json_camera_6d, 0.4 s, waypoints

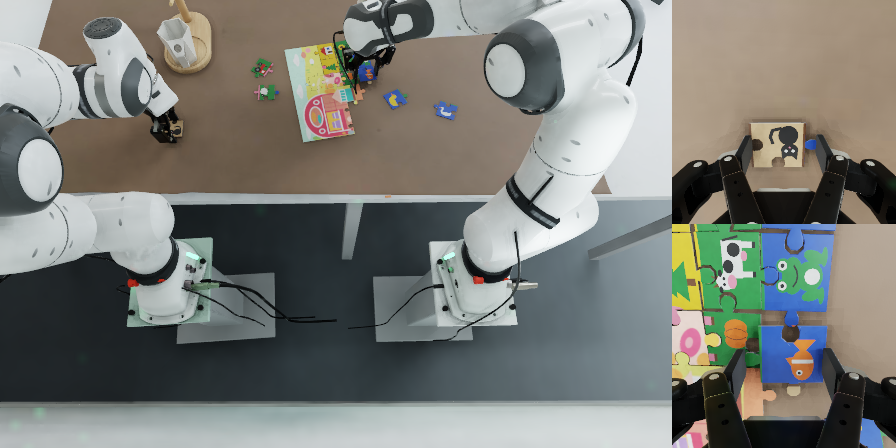R 82 -425 1097, -5 33 94, 98 -19 11, 61. L -438 -253 1044, -1 33 94, 5 94 -33, 67. Camera 913, 1 -33 -94
{"right": {"position": [0.082, -0.425, 1.097], "rotation": [-0.214, -0.923, 0.318, 0.976, -0.188, 0.114], "gripper": 0.061}, "left": {"position": [-0.438, -0.253, 1.044], "rotation": [0.999, -0.040, 0.030, 0.048, 0.943, -0.329], "gripper": 0.067}}

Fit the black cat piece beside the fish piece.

{"right": {"position": [0.082, -0.427, 1.104], "rotation": [-0.204, -0.926, 0.318, 0.979, -0.190, 0.076], "gripper": 0.051}, "left": {"position": [-0.438, -0.254, 1.044], "rotation": [0.998, -0.055, 0.030, 0.062, 0.941, -0.333], "gripper": 0.058}}
